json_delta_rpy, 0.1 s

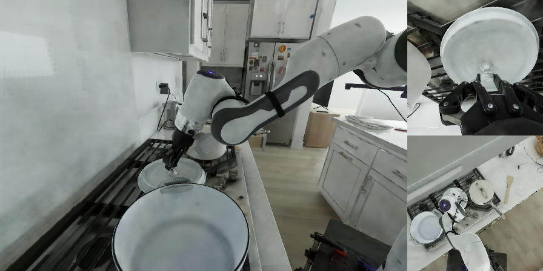R 654 243 102, 40 8 -91, -26 97 -3, 34. Camera 196 586 426, 63 -69 -35, -73 -68 3

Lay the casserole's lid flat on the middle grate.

{"arm": {"position": {"x": 0.4, "y": -0.2, "z": -0.4}, "grip": 0.80}}
